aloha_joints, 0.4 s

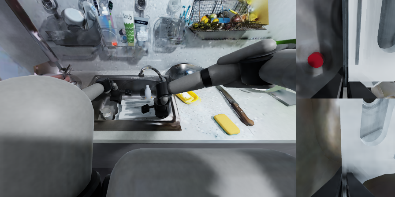R joints -76 13 -98 -89 39 53 -29, 417 -10 -85, 0 -4 -100, 100 7 0, 4. L joints -34 44 -37 -83 -23 20 -74, 555 275 -107, 1 -11 -99, -100 -7 0, 4. Torso joints 619. Base. Camera 65 60 441, 70 1 -72, 0 -100 -1
[-0.597, 0.766, -0.649, -1.452, -0.406, 0.340, -1.289, 0.05, -1.328, 0.233, -1.706, -1.561, 0.678, 0.928, -0.514, 0.05, 0.619, 0.000, 0.000, 0.000]

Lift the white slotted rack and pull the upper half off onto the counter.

[-0.673, 0.864, -0.657, -1.583, -0.332, 0.402, -1.368, 0.00, -1.476, 0.293, -1.663, -1.672, 0.734, 0.964, -0.588, 0.00, 0.619, 0.000, 0.000, 0.000]
